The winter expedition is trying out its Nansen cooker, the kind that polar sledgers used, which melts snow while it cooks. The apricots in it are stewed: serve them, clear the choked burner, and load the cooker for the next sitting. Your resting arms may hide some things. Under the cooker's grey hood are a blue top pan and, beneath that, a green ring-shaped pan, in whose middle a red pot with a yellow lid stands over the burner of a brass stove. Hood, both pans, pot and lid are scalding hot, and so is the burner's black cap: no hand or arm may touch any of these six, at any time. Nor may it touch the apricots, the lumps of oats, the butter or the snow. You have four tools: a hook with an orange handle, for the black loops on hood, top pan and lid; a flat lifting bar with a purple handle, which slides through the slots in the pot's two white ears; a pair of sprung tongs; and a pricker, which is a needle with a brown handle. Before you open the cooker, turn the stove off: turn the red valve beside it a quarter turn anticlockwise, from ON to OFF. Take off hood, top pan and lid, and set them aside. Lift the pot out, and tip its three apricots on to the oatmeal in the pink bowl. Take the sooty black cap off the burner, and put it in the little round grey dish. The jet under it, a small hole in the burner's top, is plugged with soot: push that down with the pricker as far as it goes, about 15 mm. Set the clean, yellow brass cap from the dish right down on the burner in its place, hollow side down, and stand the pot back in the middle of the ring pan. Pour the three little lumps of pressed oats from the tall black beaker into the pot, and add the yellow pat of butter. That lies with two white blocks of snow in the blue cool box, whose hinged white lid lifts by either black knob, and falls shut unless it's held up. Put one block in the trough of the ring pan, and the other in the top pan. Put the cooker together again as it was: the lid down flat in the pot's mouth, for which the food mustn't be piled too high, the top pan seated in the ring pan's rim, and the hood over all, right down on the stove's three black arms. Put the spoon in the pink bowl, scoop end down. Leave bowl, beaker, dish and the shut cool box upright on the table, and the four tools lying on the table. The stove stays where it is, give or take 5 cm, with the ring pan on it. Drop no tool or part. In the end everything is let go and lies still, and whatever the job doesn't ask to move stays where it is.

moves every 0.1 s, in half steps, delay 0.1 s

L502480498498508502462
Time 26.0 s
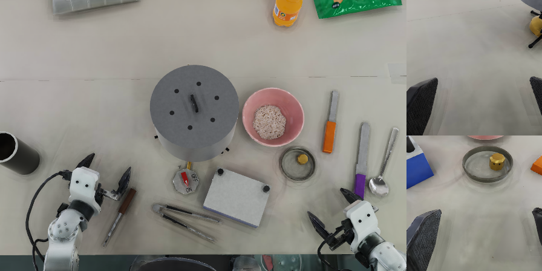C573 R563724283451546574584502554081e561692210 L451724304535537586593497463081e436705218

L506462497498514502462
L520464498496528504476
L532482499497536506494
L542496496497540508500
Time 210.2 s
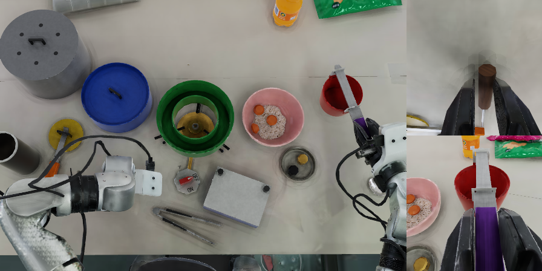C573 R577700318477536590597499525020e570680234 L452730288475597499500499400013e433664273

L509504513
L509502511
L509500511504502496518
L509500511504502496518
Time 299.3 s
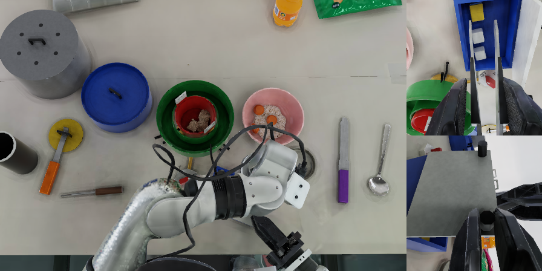C573 R523703274434510575508402520012e554690196 L519699287484599505457498410028e487646268

L499496508
L501498506
hold
hold
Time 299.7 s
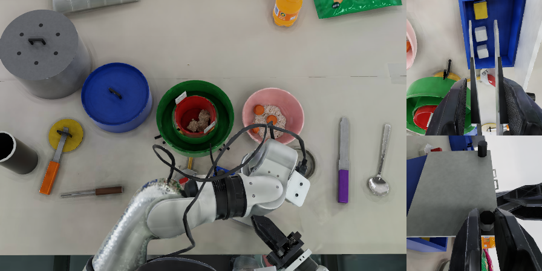C573 R523703274434510575508402520012e554690196 L519698288484599507458500409028e487646268

hold
hold
L502522498500498500500
L502544498500494500500
L504554496498490500500
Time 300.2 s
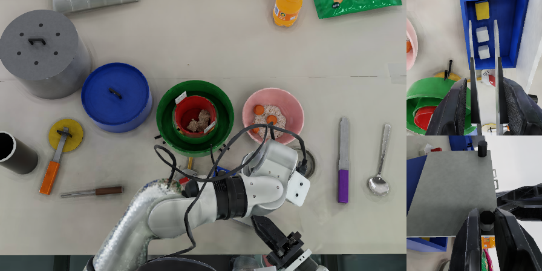C573 R523703274434510575508402520012e554690196 L519700288484598508458500409028e488647268

L506550495498492500500
L506542495498494500500
L506536497
L504522498
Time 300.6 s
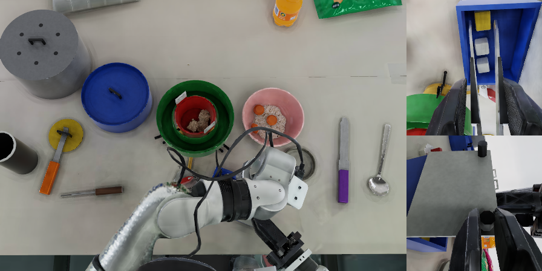C573 R523703274434510575508402520012e554690196 L520709288484598506461500408028e490652268

L502510500
L500504500500500500494
L500504498500500500494
L500504498
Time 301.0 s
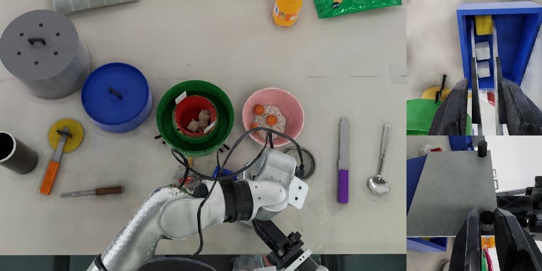C573 R523703274434510575508402520012e554690196 L521710288484598507462500407024e490654268

L500504496
L500504496
L500504496
L500502496
hold
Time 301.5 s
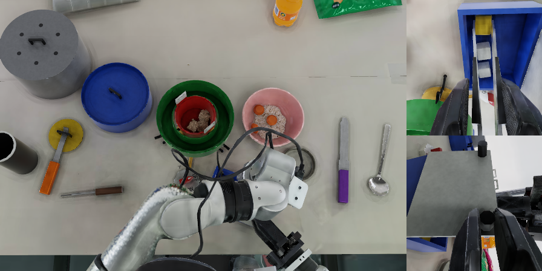C573 R523703274434510575508402520012e554690196 L521711288484598507462500407024e490654268

L500486498
L500470498
L500456500
L500454502
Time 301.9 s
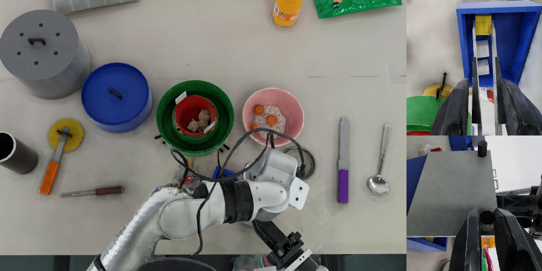C573 R523703274434510575508402520012e554690196 L521708287483598507462500408024e490652268

L500454500
L500454500
L500468502e503476488
L500484504e503484490
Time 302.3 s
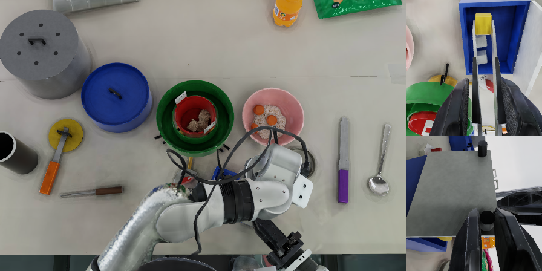C573 R523703274434510575508402520012e554690196 L521700287483598507461500408024e490648267

L500496502
L500498504
L500496504
L501494506
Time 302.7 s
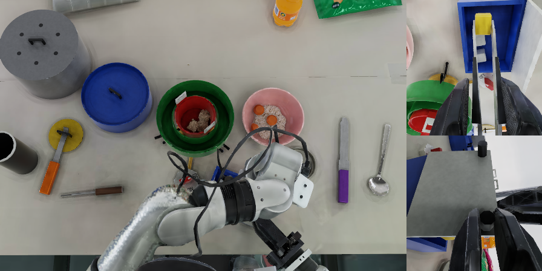C573 R523703274434510575508402520012e554690196 L521700287483598506461499408024e490646266

L500494504
L500496504
hold
hold
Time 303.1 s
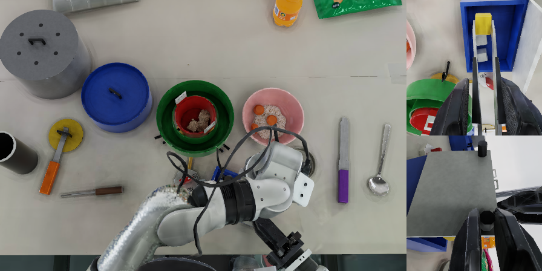C573 R523703274434510575508402520012e554690196 L521699287483598507462500408024e490646266

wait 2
L495490509500510498500
L490480515502522496500
L482470520504536496500
L482466520506544497500
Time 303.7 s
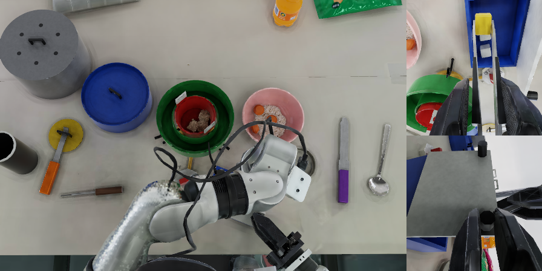C573 R523703274434510575508402520012e554690196 L519696290486599507457501410024e487643267

L480464520508548497500
L480464520510550497500
L478464518510550499500
L480464516510550501500
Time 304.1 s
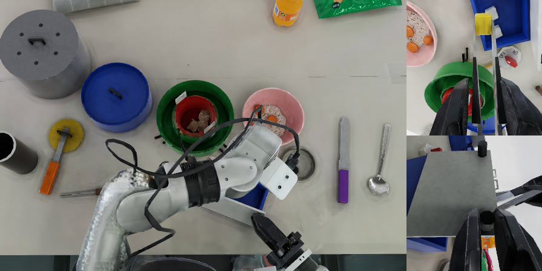C573 R523703274434510575508402520012e554690196 L514689295492599514436506423024e477637270

L480464516512550501500e459470494
L478464516512548503500e461472492
L476468519513546505500
L474470519515546504500
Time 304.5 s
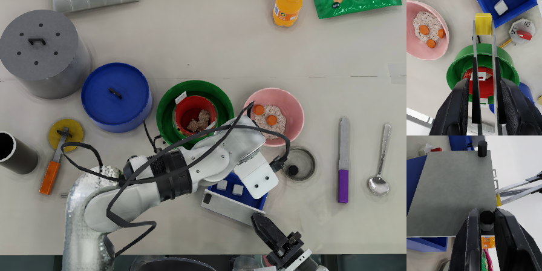C573 R523703274434510575508402520012e554690196 L510682299498597523418511444024e469632269

L474468523519546506500
L474470523519546506500
L476472525519546508500
L477472527521544510500
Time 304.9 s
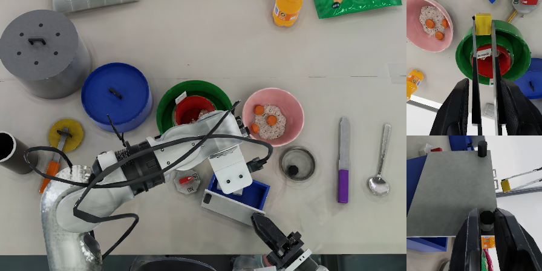C573 R523703274434510575508402520012e554690196 L504676304503595532406514467024e462631269

L479476530521544510500
L480478534523542510500
L480486538521542510500
L480492540519542512500
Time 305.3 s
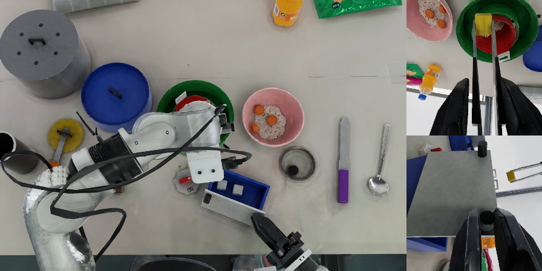C573 R523703274434510575508402520012e554690196 L499672310508590542401512493024e457631269

L483500544517542512500
L485504546517542512500
L488512541511540511500
L493516533507534509500
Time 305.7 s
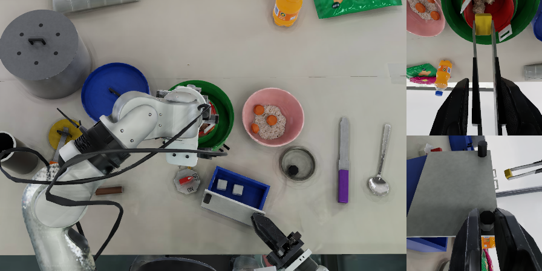C573 R523703274434510575508402520012e554690196 L495672317512587549401506515024e455633271

L499516526503528508500
L500512518502520504500
L501512514500516502500
L503512510500514502500
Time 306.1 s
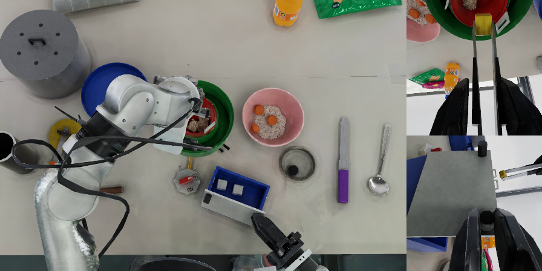C573 R523703274434510575508402520012e554690196 L493675323517586548405500532024e458636273

L503512510498514502500
L505512510498512502500
L503512510498512502500
L503510508500510502500
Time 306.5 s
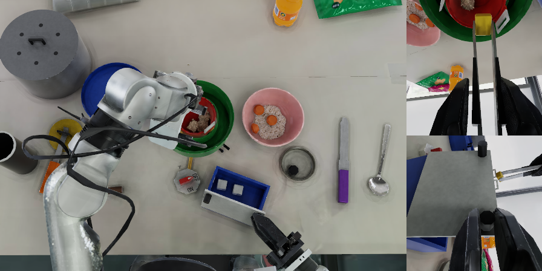C573 R523703274434510575508402520012e554690196 L493678325520586546408500539024e460638274

L502506504500506502500
L504504500
L506504497
L508504497
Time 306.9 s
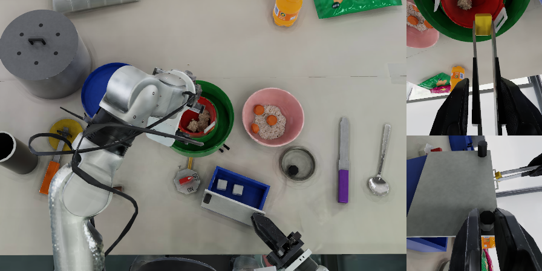C573 R523703274434510575508402520012e554690196 L493678326520586546409499541024e462639275

L508504497
L506502497
L504502500
hold
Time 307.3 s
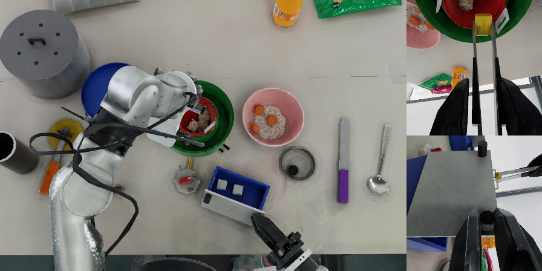C573 R523703274434510575508402520012e554690196 L493679326520587546409499542024e462639275

hold
hold
hold
L500516500
L502530502500502498500
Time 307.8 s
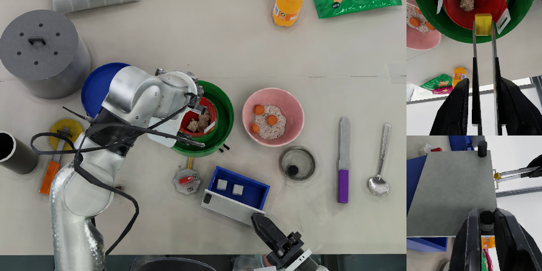C573 R523703274434510575508402520012e554690196 L494679326520587546409499542024e462639275

L504526500
L508522497
L504520500
L502522500
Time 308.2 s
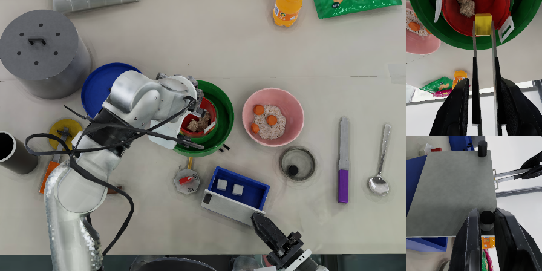C573 R523703274434510575508402520012e554690196 L494684326522587545410500543024e459641276

L502518500
L500514500
L502514500
L502514500
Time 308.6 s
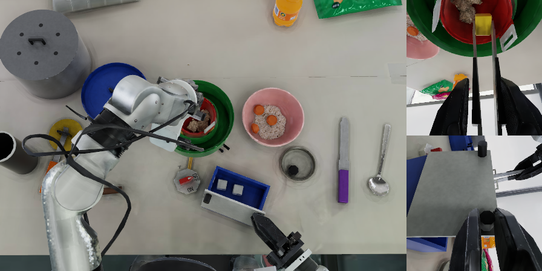C573 R523703273434510575508402520012e554690196 L494688326522587545410500543024e458642276

L500514500
L500508500
hold
L500498500502500500504
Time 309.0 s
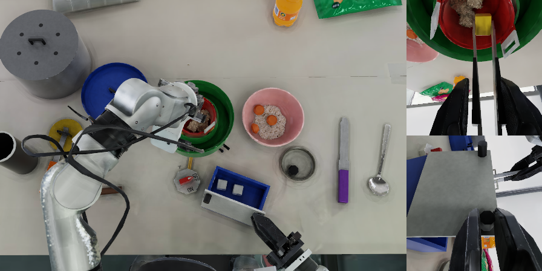C573 R523703273434510575508402520012e554690196 L494690326522587545410501543024e457643277

hold
hold
hold
hold
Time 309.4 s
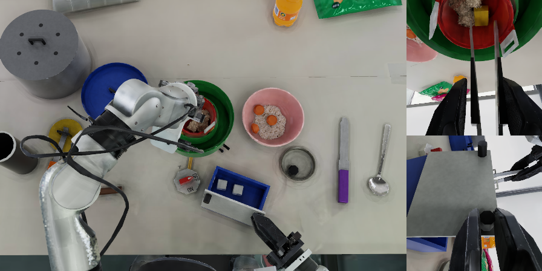C573 R523703273434510575508402520012e554690196 L494690326522586545410500543027e457643277

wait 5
L502470498
L500440498
L501428488497490494500
L499436476493480487500
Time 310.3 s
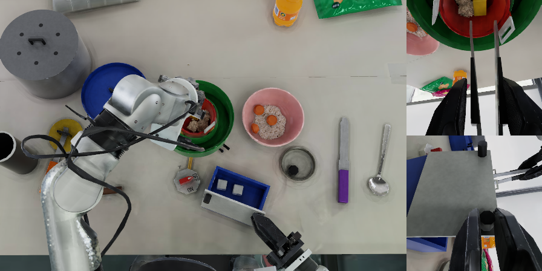C573 R523703273434510575508402520012e554690196 L494683326521586547410499543027e458640276

L504458465490470481500
L512472462488466479500
L522486459486462479500
L524488461484460482500
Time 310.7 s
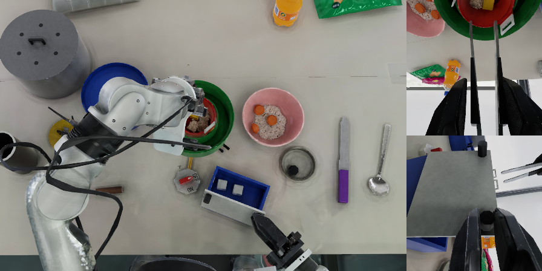C573 R523703273434510575508402520012e554690196 L494675322521585548404510525027e455636273

L524494463484458486500
L524498465485458488500
L525504467485456490500
L525506467485456492500
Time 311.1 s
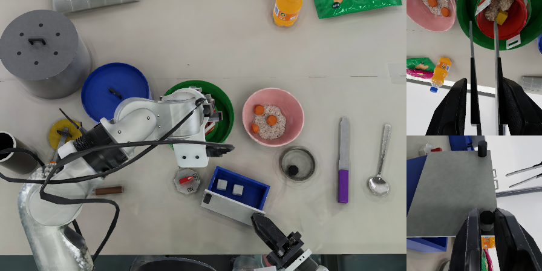C573 R523703273434510575508402520012e554690196 L498673316516587546402518499027e454634271

L523510469483454494500
L523514471483454496500
L521520472486454498500
L519522472486454498500
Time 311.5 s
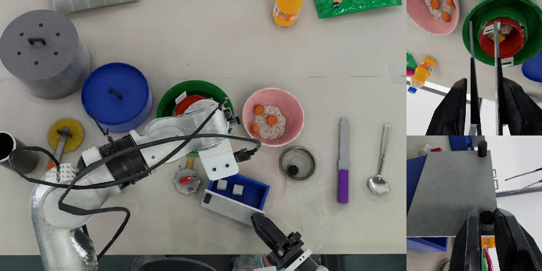C573 R523703273434510575508402520012e554690196 L503675310506591541406519472027e459632270

L515526472486454500500
L515528472486452500500
L513530472488452501500
L511532475488452501500
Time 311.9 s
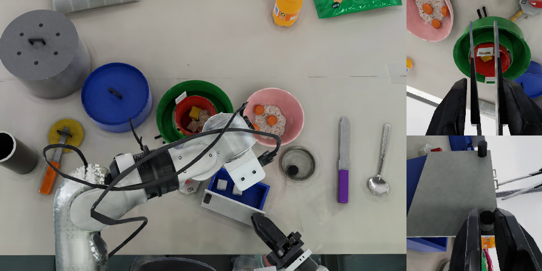C573 R523703273434510575508402520012e554690196 L507680304495594534416515447027e467632270

L511534475490450501500
L509538475490450501500
L509544473488450501500
L507546475488450501500e547520491
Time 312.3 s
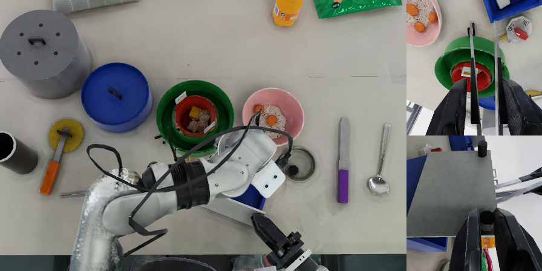C573 R523703273434510575508402520012e554690196 L510686298485595526433509426027e476634268

L505530487494466501500e533512490
L501526492496470500500
L503524494496472498500
L505528489496472500500
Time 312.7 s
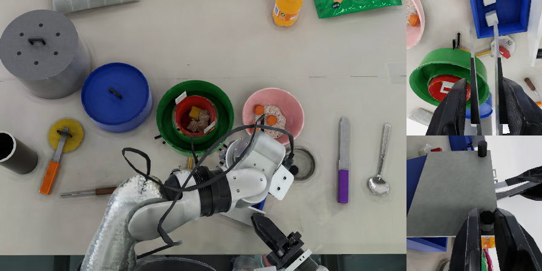C573 R523703273434510575508402520012e554690196 L511692294479596517449504414027e482637267

L502520496498476500500
L502516498498480500500
L500516500498484500500
L500516500498484500500
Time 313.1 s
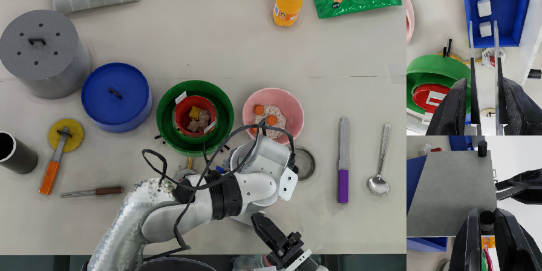C573 R523703273434510575508402520012e554690196 L513696291478597512459502409027e486640267

L500514500498486500500
L500514500498486500500
L500514500498486500500
L496508504500490500500
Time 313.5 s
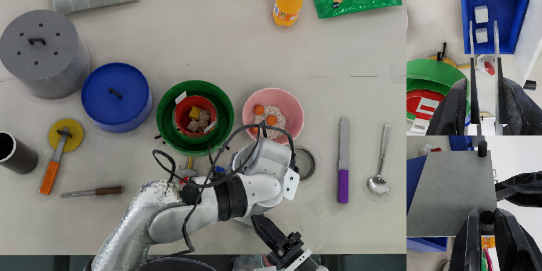C573 R523703273434510575508402520012e554690196 L514699290477597509466500406027e488642266

L497504506502494500500e505498493
L495502507e503496494
L495502509
L495500511
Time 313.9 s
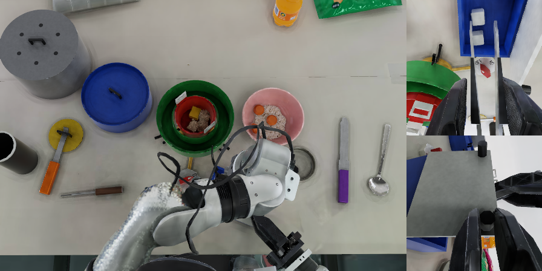C573 R523703273434510575508402520012e554690196 L514699289477597507468499405027e488643266

L495500511
L497500508
L499500506
hold
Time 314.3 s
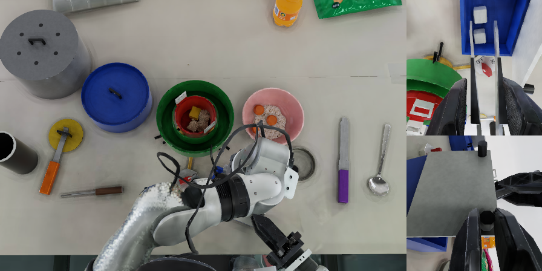C573 R523703273434510575508402520012e554690196 L513699290477597507469500405027e488643266

hold
hold
hold
L502518498501492506500
L504538496501486510500
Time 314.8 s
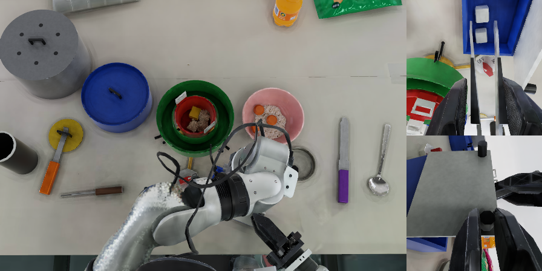C573 R523703273434510575508402520012e554690196 L513700290476597508469500405027e489644266

L504542498503484510500
L503534506505486508500
L503526508506492503500
L503524508506496501500
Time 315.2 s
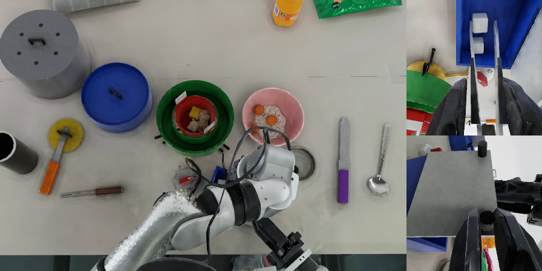C573 R523703273434510575508402520012e554690196 L515708289471596505476498403027e493651264

L501512506
L500506504
L498498504502500502494
L498500504502502502494
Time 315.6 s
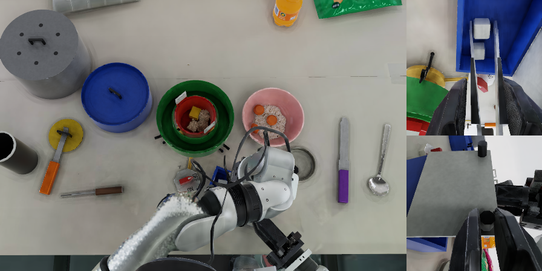C573 R523703273434510575508402520012e554690196 L515710289471596505478499402027e494653264

L498500504
hold
hold
hold
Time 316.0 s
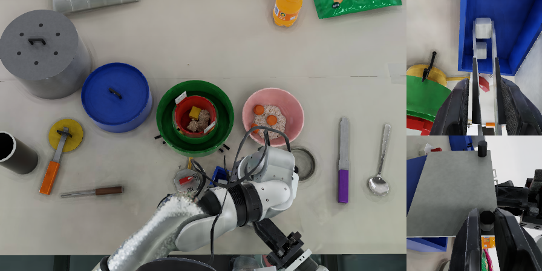C573 R523703273434510575508402520012e554690196 L515710289471596506478500403024e494653264

hold
hold
L498484498
L500470498
L500458498
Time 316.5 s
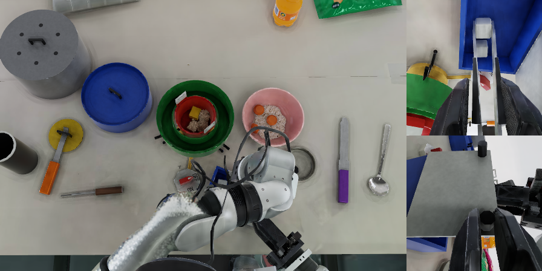C573 R523703273434510575508402520012e554690196 L515709290470595507477500403024e494652264

L502454500
L500454500
L502456500
L500470502
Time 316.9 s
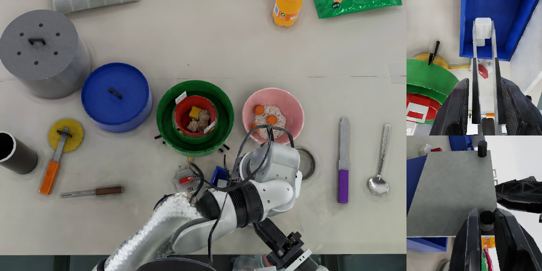C573 R523703273434510575508402520012e554690196 L515701289470595507477500403024e494648263

L500484502
L501492506
L501492506
L503492506
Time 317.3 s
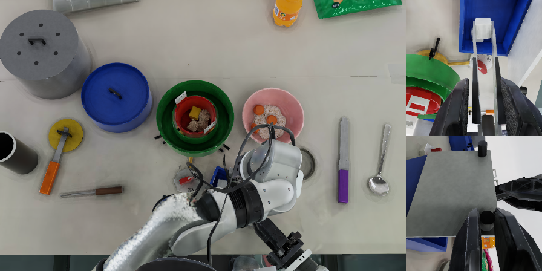C573 R523703273434510575508402520012e554690196 L515699289470595506476499403024e493647263

L502494504
L502494504
hold
hold
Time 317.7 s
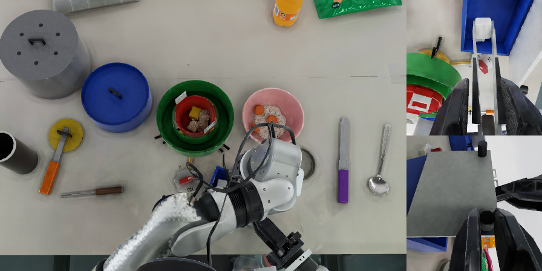C573 R523703273434510575508402520012e554690196 L515699289470595507477500403024e493647263

hold
hold
L488498505498510498500
L479496510497522494500
L473496509493538495500
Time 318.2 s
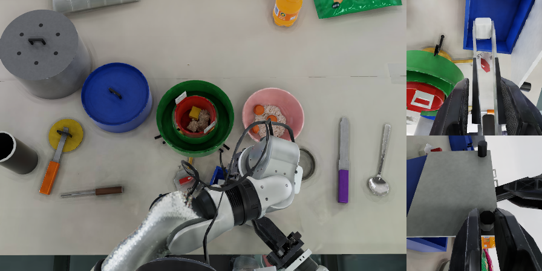C573 R523703273434510575508402520012e554690196 L513697291472596508475501403024e491645264

L474500503491546495500
L478496502491550495500
L480490504495552494500
L486486503498554496500
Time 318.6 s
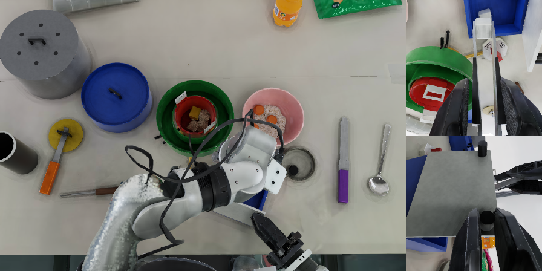C573 R523703273434510575508402520012e554690196 L508695294478597511453500412024e481638268

L488484503500554496500
L492480503502554496500
L494478503504552496500
L496478502504552498500
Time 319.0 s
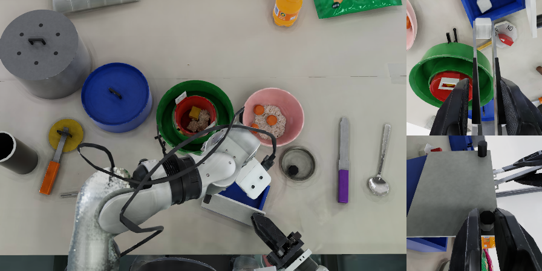C573 R523703273434510575508402520012e554690196 L504691297485597518430502429024e472633269

L496478502506552497500
L496476502506552499500
L494476501508552499500
L494478501508552499500
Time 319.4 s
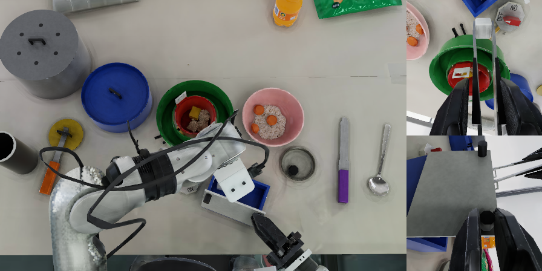C573 R523703273434510575508402520012e554690196 L501687299493597525413506451024e464630269

L492480501510552499500
L492484503510554499500
L490484503510552501500
L488486503510552501500
